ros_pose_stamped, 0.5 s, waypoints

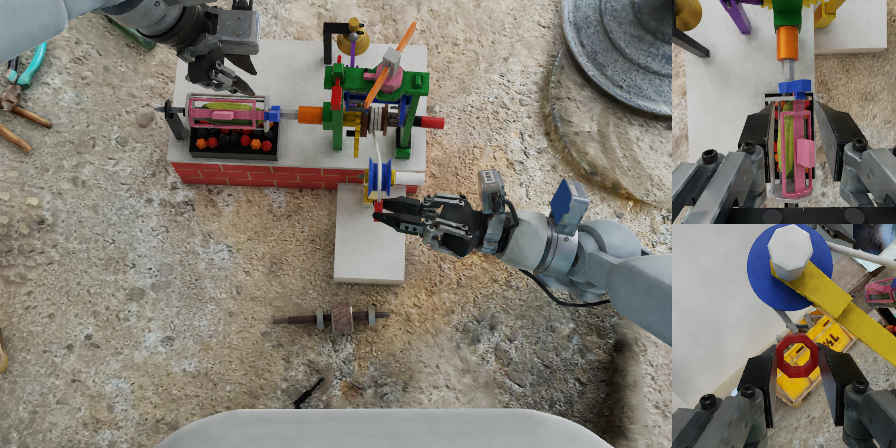R 367 -48 287, 17 98 14, 79 -5 -61, 27. L 527 118 323, 0 -40 -92, -100 5 -2, 27. Camera 104 12 1201, 26 0 -97, -1 -100 0
right_pose: {position: {x: 0.3669, y: -0.0475, z: 0.2872}, orientation: {x: -0.612, y: -0.235, z: -0.390, w: 0.647}}
right_gripper: {position: 0.0267}
left_pose: {position: {x: 0.5270, y: 0.1177, z: 0.3235}, orientation: {x: 0.674, y: -0.711, z: 0.146, w: 0.140}}
left_gripper: {position: 0.0272}

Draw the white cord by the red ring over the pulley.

right_pose: {position: {x: 0.3669, y: -0.0475, z: 0.2892}, orientation: {x: -0.612, y: -0.236, z: -0.390, w: 0.646}}
right_gripper: {position: 0.0458}
left_pose: {position: {x: 0.5269, y: 0.1177, z: 0.3235}, orientation: {x: 0.674, y: -0.711, z: 0.147, w: 0.140}}
left_gripper: {position: 0.0280}
